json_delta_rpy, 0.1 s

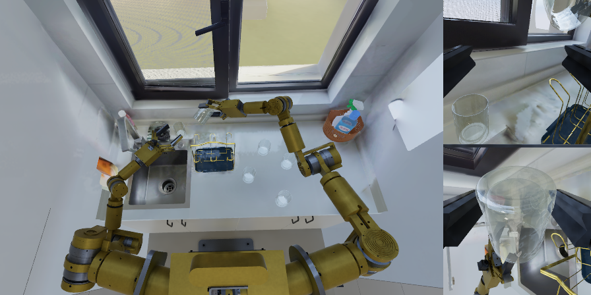R 668 79 290, 39 74 -55, -6 -57 -82, 65. L 607 237 215, 73 -69 -1, -68 -72 10, 89. Camera 8 2 1189, 45 1 -89, -3 -100 -2

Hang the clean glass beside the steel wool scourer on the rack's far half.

{"right": {"position": {"x": -2.9, "y": -3.3, "z": -2.0}, "rotation": {"roll": -4.3, "pitch": -3.1, "yaw": 2.0}, "grip": 0.27}, "left": {"position": {"x": 2.8, "y": 8.4, "z": -15.6}, "rotation": {"roll": 3.0, "pitch": 3.1, "yaw": 3.7}, "grip": 0.99}}
